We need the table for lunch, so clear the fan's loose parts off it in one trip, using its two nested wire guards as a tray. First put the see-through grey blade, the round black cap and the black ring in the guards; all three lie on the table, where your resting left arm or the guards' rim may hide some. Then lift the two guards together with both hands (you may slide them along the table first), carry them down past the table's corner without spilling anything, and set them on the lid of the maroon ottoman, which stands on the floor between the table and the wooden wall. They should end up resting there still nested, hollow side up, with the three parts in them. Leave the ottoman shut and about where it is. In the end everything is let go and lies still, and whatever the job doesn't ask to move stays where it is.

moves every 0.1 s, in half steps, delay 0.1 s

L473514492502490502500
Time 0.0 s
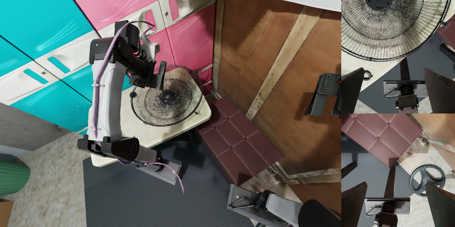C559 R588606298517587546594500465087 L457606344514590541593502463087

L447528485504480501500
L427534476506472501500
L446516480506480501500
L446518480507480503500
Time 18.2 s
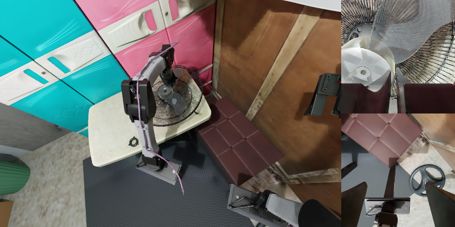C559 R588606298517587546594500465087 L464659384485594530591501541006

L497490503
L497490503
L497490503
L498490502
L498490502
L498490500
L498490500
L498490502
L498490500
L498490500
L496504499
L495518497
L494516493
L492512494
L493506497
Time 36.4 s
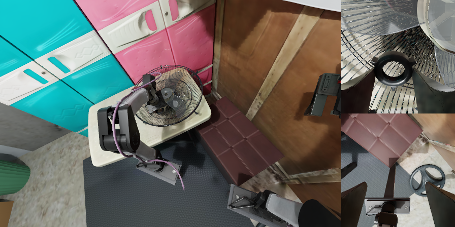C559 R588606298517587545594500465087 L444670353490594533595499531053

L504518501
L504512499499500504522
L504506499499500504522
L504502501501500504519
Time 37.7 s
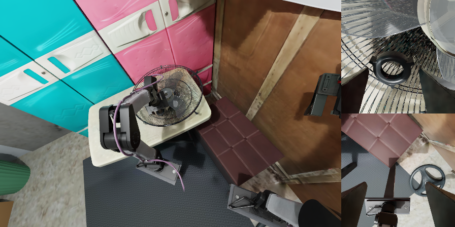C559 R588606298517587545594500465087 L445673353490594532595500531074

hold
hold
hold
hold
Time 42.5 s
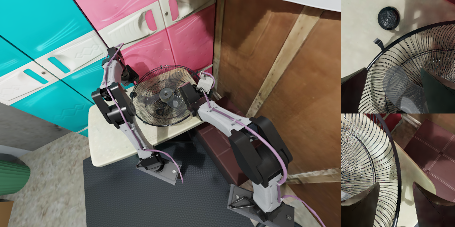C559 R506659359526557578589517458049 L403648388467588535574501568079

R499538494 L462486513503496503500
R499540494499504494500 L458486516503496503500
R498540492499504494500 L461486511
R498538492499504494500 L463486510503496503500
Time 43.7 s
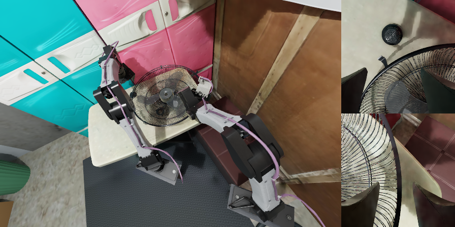C559 R505667360527557578589516458049 L396648393465587534571501570079

R502520491 L479488497
R503518493 L479488497
R503518493 L479488497
R501518494 L479488497
R501518494 L483490498
R503518493 L491494498
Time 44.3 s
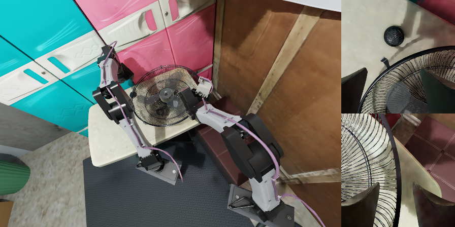C559 R505667360527557578589516458049 L394647393464587534570501571079

R503518493
R503518493
R501518494
R501518494
R501516494
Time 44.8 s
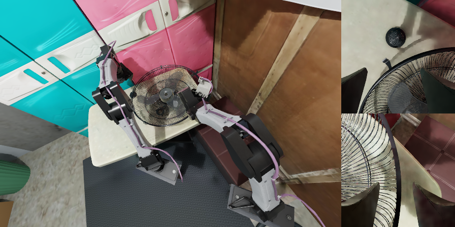C559 R505667360527556578589516457049 L393647393464587534570501571079

R503512493
R503512495
R501510496
R502508498
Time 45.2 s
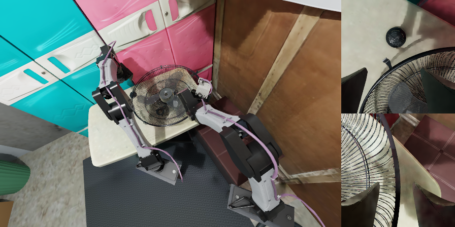C559 R505668359528556578589515457049 L393647393464587534570501571079

R502508498
R502508498
R501508496
R502508498
R502508498
R502508498
R501508496500500498460
R502508498500500498460
R501508496498500498470
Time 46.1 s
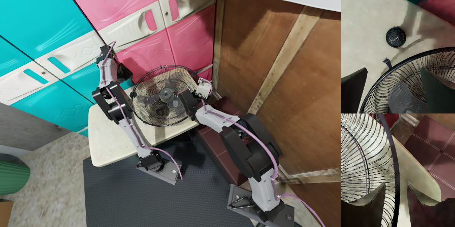C559 R504668359528556578589516457025 L393647393464587534570501571079

R505510493495500497482
R503510493495498495482
R503510493495498495482
R503510493495498495490
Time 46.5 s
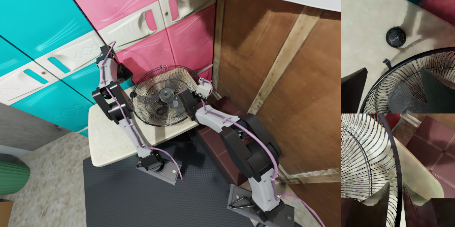C559 R504668360528555578588518456019 L393647393464587534570501571079

R503510493495498495490
R503510493495498495490
R503510493495498495490
R503510493495498495490
R503510495495498495490
R503508495497498495490
R502508498
R503508495497498495490
R503510495495498495490
R503510495495498495490
R502508498497498495490
R502508498497498497490
R502508498
R501508496497498495490
R503508495497498495490
R503508495497498495490
R503508495497498495490
R503510495495498495490
R503510495495498495490
R502508498497498495490
R502508498497498497490
R502506498497498497490
R503508495497498495490
R503508495497498495490
R516502490497498495490
R531496483497498495490
R545496473495496495490
R558494468494496493490
R563494469494496493490
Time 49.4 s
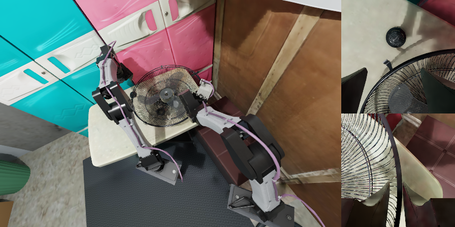C559 R505668358527555579588520456019 L393647393464587534570501571079

R564496475494496491490
R561498478493496489490
R551498482495498487490
R549500483495498487490
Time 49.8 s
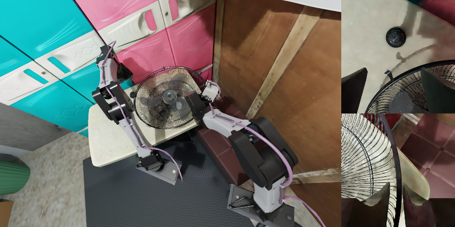C559 R510668355525556579588522457018 L393647393464587534570501571079

R550498485495498487490
R553498482495500487490
R556498483495500487490
R556500483494500485490
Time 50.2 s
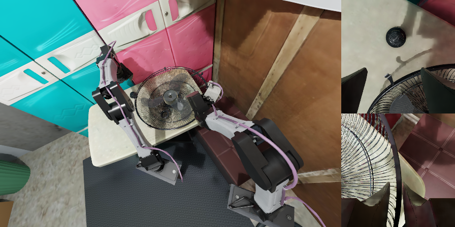C559 R512668354524556579588522458018 L393647393464587534570501571079

R554500484494500485490
R550500486494500485490
R546498487494500485490
R543498490494502485490
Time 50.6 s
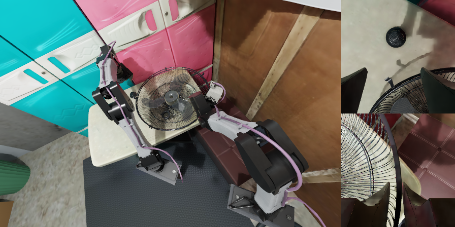C559 R513668353524556579588523458018 L393647393464587534570501571079

R543498490494502485490
R541498491497502486490
R541498491497502486490
R543498490494502485490
R543498490494502485490
R541496491497502486490
R541496491497502486490
R541498491494502485490
R543498490494502485490
R541498491497502486490
R541498491497502486490
R541498491494502485490
R543498490494502485490
R541496491496502484490
R541496491494502485490
R541496491494502485490
R541496493497502486490
R541496491497502486490
R541496491494502485490
R541498491494502485490
R541496491497502486490
R541496491497502486490
R541496491494502485490 L490526510505494503500
R541498491494502485490 L480552519508488506500
R541496493497502486490 L482564510501486506500
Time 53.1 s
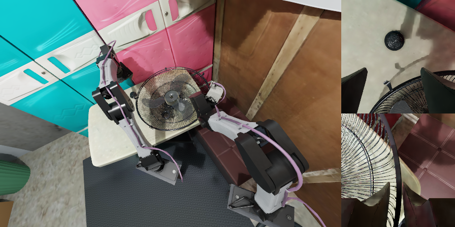C559 R514668353523556580588523458018 L392647396462584538570499571079

R541496493497502486490 L481586498495482505500
R541498491494502485490 L474594504497480507500
R541498491494502485490 L479586499497482507500
R541496493497502486490 L486590491493486504500
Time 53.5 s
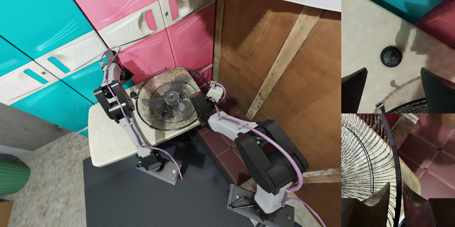C559 R514668353523556580588523458018 L388656400456581539565499576079

R541496491497502486490 L490586490495488503500
R541498491494502485490 L491570490495490503500
R541498491494502485490 L498570482492492500500
R541496491496502484490 L500566482494494499500
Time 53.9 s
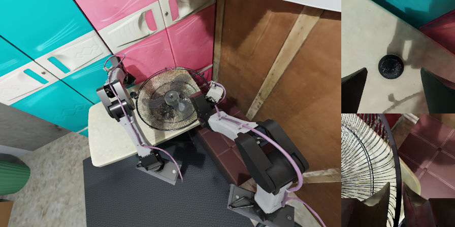C559 R514668353523556580588523458018 L386666401453580537561499579079

R541496493497502486490 L500564484494496499500
R541498491494502485490 L503556479492496500500
R541498491494502485490 L504550481492498500500
R541496491497502486490 L502546481494496499500
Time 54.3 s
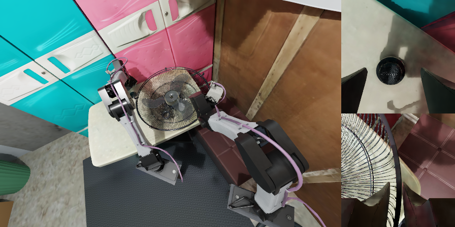C559 R514668353523556580588523458018 L386671401452580537561499579079

R541496493497502486490 L502544483494496499500
R541496491494502485490 L504542481492498500500
R541498491494502485490 L502542481492498500500
R541496493497502486490 L502542481494498499500
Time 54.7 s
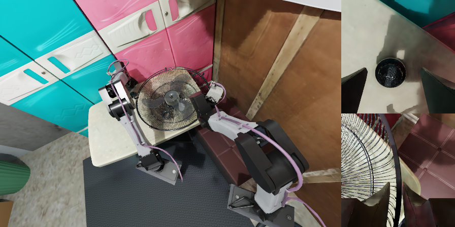C559 R514668353523556580588523458018 L386674401452580537561499580079

R541496491497502486490 L502544481494498499500
R541498491494502485490 L503544479492498500500
R541498491494502485490 L504538481492498500500
R541496491497502486490 L504532481492498500500
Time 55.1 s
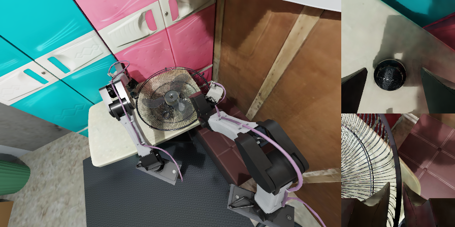C559 R514668353523556580588523458018 L386676401452580537561499580079

R541496493497502486490 L502528483494498499500
R541498491494502485490 L502528481494498499500
R541498491494502485490 L502528483494498499500
R541496493497502486490 L504528483492498500500
R541496491497502486490 L504526483492498500500
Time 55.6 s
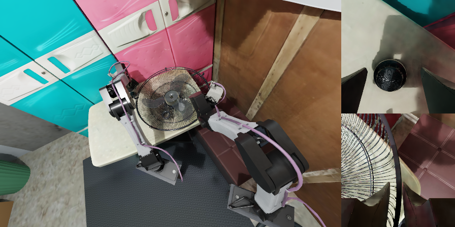C559 R514668353523556580588523458018 L386677401452580537561499580079

R541498491494502485490 L502526483494498499500
R543498490494502485490 L502524483494498499500
R541496491496502484490 L502522483494498499500
R541496491495502487490 L502522483494498499500
R541498491494502485490 L502522483494498499500
R541498491496502484490 L504522483494498499500
R541496493497502486490 L504522483494498499500
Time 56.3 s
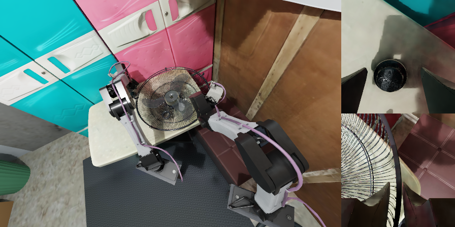C559 R514668353523556580588523458018 L386677401452580537561500580079

R541498491494502485490 L503520485494498499500
R541498491494502485490 L501518485
R541496493497502486490 L501518487
R541496493497502486490 L501518487
R541498491494502485490 L503518487
R541498491494502485490 L501518487
R541496491497502486490 L501516487
R541498491494502485490 L501516487
R541498491494502485490 L501516487
R541496493497502486490 L501516487
R541496493496502484490 L501516487
R541498491494502485490 L502522483
R541498491494502485490 L504524481
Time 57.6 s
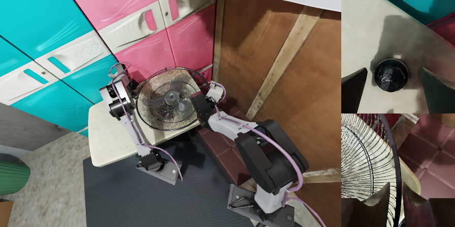C559 R514668353523556580588523458018 L386678400452580536560500580079

R541496493497502486490 L504524481
R541496493497502486490 L503514487
R541498491494502485490 L507514484498500498493
R541498491494502485490 L507514484495500497493
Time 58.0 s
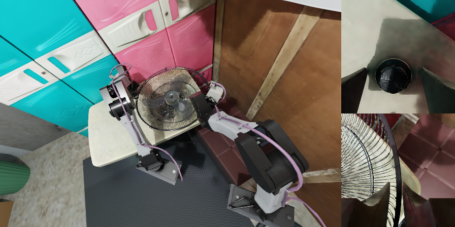C559 R514668353523556580588523458018 L386680399451580536560501580078

R541496493496502484490 L507514486495500497495
R541496493496502484490 L509514486
R541498491494502485490 L507514486
R541498491494502485490 L507514486
R541496493496502484490 L509514486495500497460
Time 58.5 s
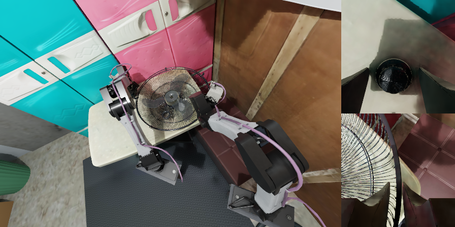C559 R514668353523556580588523458018 L386680399451579536560501580072

R541496493497502486490 L509514486495500497460
R541498491494502485490 L509514486495502497460
R541498491494502485490 L507514484495502497460
R541496491497502486490 L507514484495502497460
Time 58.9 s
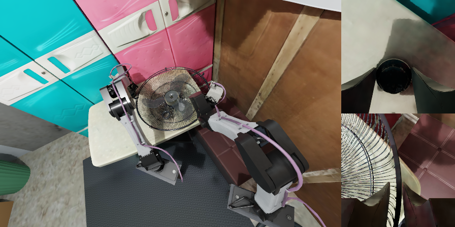C559 R514668353523556580588523458018 L386680399450579536559501581051

R541496493497502486490 L509514486495502497460
R541498491494502485490 L509514486495502497490
R541498491494502485490 L509514486495502497490
R541498493496502484490 L509514486495502497490
R541496493496502484490 L509514486495502497490
R541498491494502485490 L509514486495502497490
R541498491494502485490 L509514486495502497490
R541496491497502486490 L509514486495502497490
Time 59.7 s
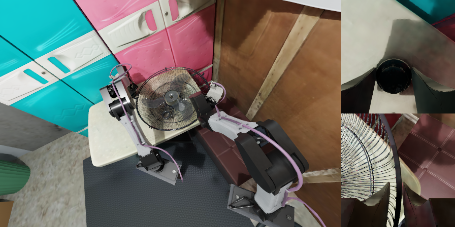C559 R514668353523556580588523458018 L386680399450579536559501581051

R541496491497502486490 L507514486495502497490
R541498491494502485490 L507514486495502495490
R541498491494502485490 L509514486495502495490
R541496493497502486490 L509514486495502495490
R541496493497502486490 L509514486495502495490
R541498491494502485490 L509514486495502495490
R541498491494502485490 L509514486495502495490
R541498491496502484490 L508514488495502497490
R541498493496502484490 L508514488495502497490
R541498491494502485490 L509514488495502495490
R541498491494502485490 L509514488495502495490
R541496493497502486490 L508514488495502497490
R541496493497502486490 L508514488495502497490
R541498491494502485490 L508514488495502495490
R541498491494502485490 L508514488495502495490
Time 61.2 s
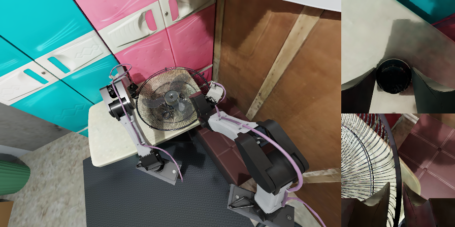C559 R514668353523556580588523458018 L386680399450579536559500581051

R541496493497502486490 L508514488495502495490
R541496491496502484490 L508514488495502497490
R541498491494502485490 L508514488495502497490
R541498491494502485490 L509468488495510495490
R541496493497502486490 L509420488493516495490
R541496493497502486490 L505374497498524498490
R541498491494502485490 L493330522511528502490
R541498491494502485490 L483336541524522507490
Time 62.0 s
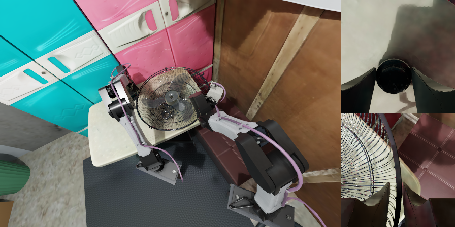C559 R514668353523556580588523458018 L390678392457586527564508576052

R541498491496502484490 L479362544529514510490
R541496493497502486490 L485360532522516507490
R541496491494502485490 L490342527515522505490
R541498491494502485490 L487354532520518506490
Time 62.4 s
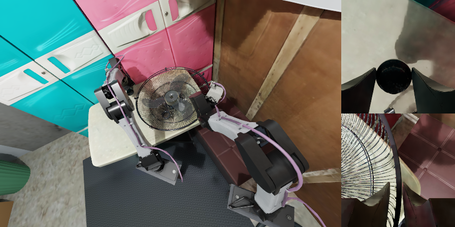C559 R514668353523556580588523458018 L389663394460586532570506571052

R541496493497502486490 L504346536524522507490
R541496493497502486490 L531350520517528504490
R541498491494502485490 L556368522520528506490
R541498491494502485490 L574388526524528507490
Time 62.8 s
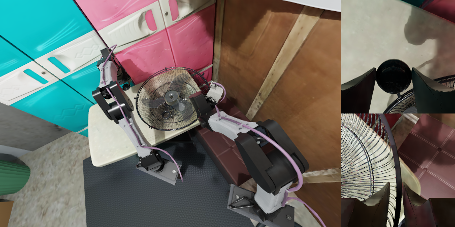C559 R514668353523556580588523458018 L390649394464586536576505565052

R541498491494502485490 L595414521522528505490
R541496493496502484490 L577438513515522503490
R541496493497502486490 L572456508513518501490
R541498491494502485490 L575462505513516503490
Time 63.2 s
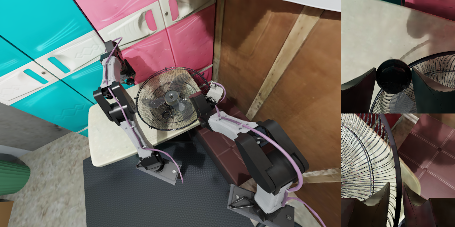C559 R514668353523556580588523458018 L402643396468584544583503556052

R541498491494502485490 L590460506513518503490
R541496493497502486490 L572450510515514503490
R541496493497502486490 L568446509515512503490
R541498491494502485490 L569450507515510503490
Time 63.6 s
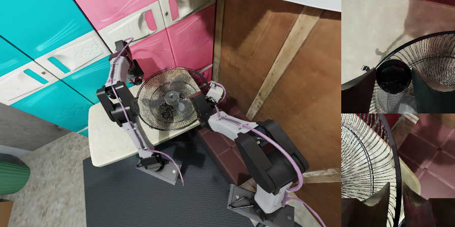C559 R514668353523556580588523458018 L415644396472585545588503547052

R541498491494502485490 L583454506515512503490
R541496493497502486490 L567454507517510502490
R541498493497502486490 L567454507517510502490
R541498491494502485490 L569456505515510503490
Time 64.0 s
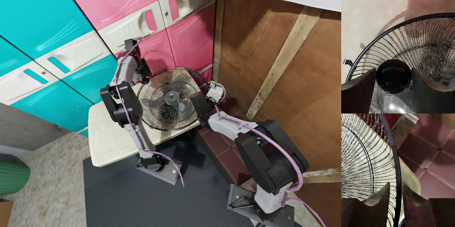C559 R514668353523556580588523458018 L426645395476585548591503541052

R541498491494502485490 L583458506515512503490
R541496493496502484490 L567458507515510501490
R541498491494502485490 L553476506516506500490
R541498491494502485490 L546496506516504500490
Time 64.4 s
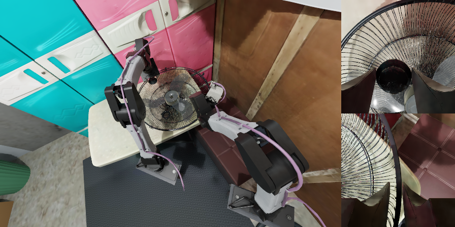C559 R514668353523556580588523458018 L438646395479584549594503534052

R541496493497502486490 L548508503513504501490
R541498493496502484490 L540522503512504499490
R541498491494502485490 L522530507512502499490
R541498491494502485490 L507530505510498500490
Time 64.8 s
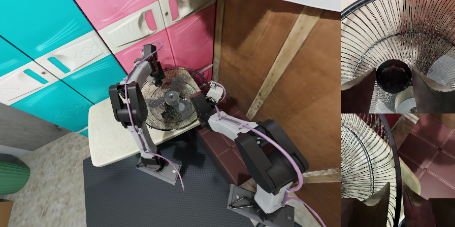C559 R514668353523556580588523458018 L444655395481583552595503531052

R541498493496502484490 L504528507510498500490
R541498491496502484490 L504528509511498502490
R541498491494502485490 L504532507508500500490
R541498491494502485490 L504528507
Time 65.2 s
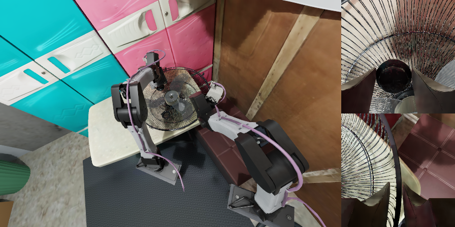C559 R514668353523556580588523458018 L444663395481582554595502532052

R541498493496502484490 L504518509
R541498493497502486490 L504516509
R541498491494502485490 L505512511
R541498491494502485490 L505512511
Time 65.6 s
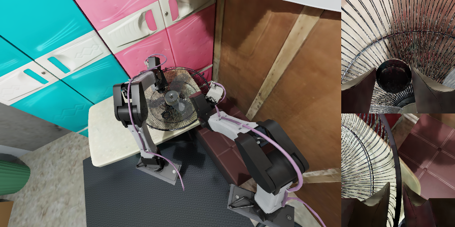C559 R514668353523556580588523458018 L444668394481582554595502532052

R541496493497502486490 L505510511
R541496491496502484490 L505508511
R541498491494502485490 L505508511
R541498491494502485490 L505508513
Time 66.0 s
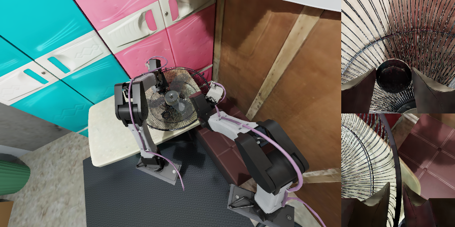C559 R514668353523556580588523458018 L444672394481582554595502532052

R541498493494502485490 L505502511504500501522
R541498491496502484490 L504502509502500502522
R541496493497502486490 L504502509502500502519
R541498491494502485490 L506500509
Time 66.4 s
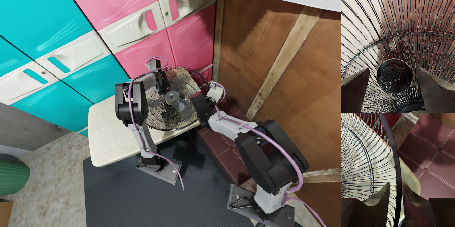C559 R514668353523556580588523458018 L444672395480581555595502532072

R541498491494502485490 L506500509
R541496491497502486490 L506500509
R541496493496502484490 L506500509
R541498491494502485490 L506500509
R541498491494502485490 L506500507
R541496493496502484490 L506500507
R541498491496502484490 L505500505
